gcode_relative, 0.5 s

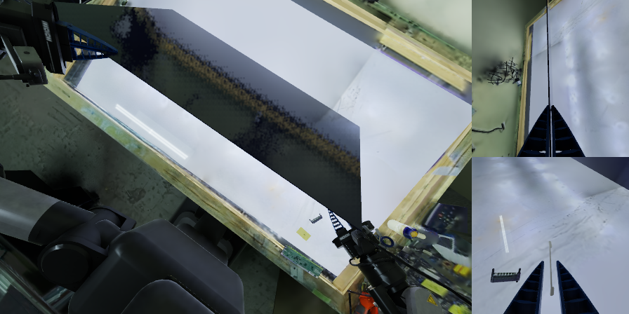R 367 -270 12, 31 76 -57, 93 -37 0, 18. L 357 387 335, 50 -65 -58, -76 -1 -65, 3. Camera 351 18 714, -5 10 -99, 58 -80 -11

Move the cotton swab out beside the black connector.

T1 G91 G1 X0.0 Y0.6 Z20.6 A0.0 B0.0 C0.0 S18.0
T2 G91 G1 X0.0 Y0.0 Z0.0 A0.0 B0.0 C0.0 S0.0
